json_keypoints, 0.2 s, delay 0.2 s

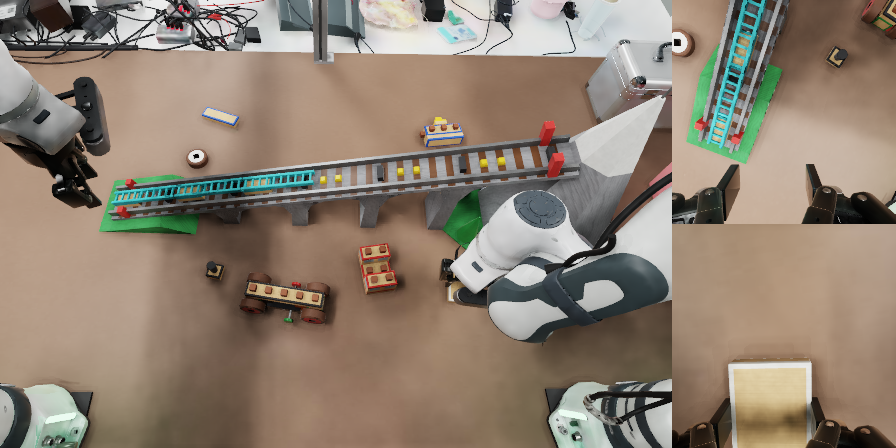R 272 -307 13, 0 0 -100, 14 99 0, 64. L 363 399 252, 0 0 -100, -94 -35 0, 57. Camera -1 -5 847, 45 -3 -89, 0 -100 3
{"right": {"points": [271.9, -307.5, 132.7, 266.1, -348.6, 12.5, 277.6, -265.7, 12.8]}, "left": {"points": [362.3, 398.8, 372.0, 326.5, 385.0, 251.9, 398.7, 412.2, 252.1]}}

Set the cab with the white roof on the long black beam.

{"right": {"points": [272.3, -306.2, 134.7, 269.2, -327.3, 14.7, 275.0, -284.1, 14.8]}, "left": {"points": [362.3, 398.8, 372.2, 326.6, 384.9, 252.1, 398.7, 412.1, 252.3]}}
